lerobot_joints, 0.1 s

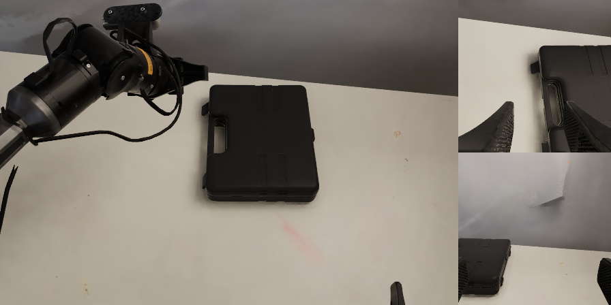R joints 5 1 0 1 4 -2, 183 -276 236, 99 11 2, 11 -99 1, 100. L joints -25 107 -99 12 49 -36, 471 112 253, 65 -10 -75, 1 -99 15, 36. Camera 13 -43 736, 56 7 -82, 12 -99 0
{"right_j1.pos": 5.3, "right_j2.pos": 1.0, "right_j3.pos": 0.4, "right_j4.pos": 1.2, "right_j5.pos": 4.1, "right_j6.pos": -2.3, "right_grip.pos": 100, "left_j1.pos": -25.2, "left_j2.pos": 107.0, "left_j3.pos": -98.6, "left_j4.pos": 12.3, "left_j5.pos": 48.7, "left_j6.pos": -35.9, "left_grip.pos": 36}

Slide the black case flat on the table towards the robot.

{"right_j1.pos": 5.3, "right_j2.pos": 1.0, "right_j3.pos": 0.4, "right_j4.pos": 1.2, "right_j5.pos": 4.1, "right_j6.pos": -2.3, "right_grip.pos": 100, "left_j1.pos": -27.0, "left_j2.pos": 114.4, "left_j3.pos": -104.9, "left_j4.pos": 14.0, "left_j5.pos": 51.7, "left_j6.pos": -39.0, "left_grip.pos": 35}
